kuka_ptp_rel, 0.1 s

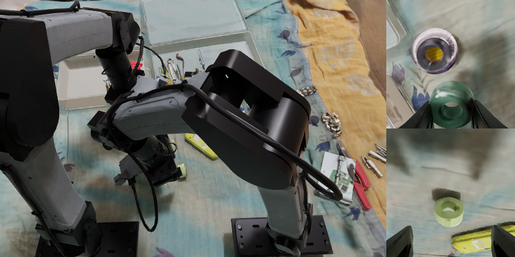R joints 62 115 72 -61 12 -45, 169 34 49, 8 -30 -95, 95 32 -2, 67. L joints -12 106 75 -60 5 92, 319 128 96, -4 -7 -100, -97 24 2, 34. Camera -61 -4 638, 50 -3 -87, -3 -100 2

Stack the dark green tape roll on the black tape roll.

R: GRIP(67.6)
L: PTP_REL {A1 -0.68, A2 0.51, A3 0.68, A4 -0.17, A5 -0.23, A6 -0.16}
L: GRIP(0.0)
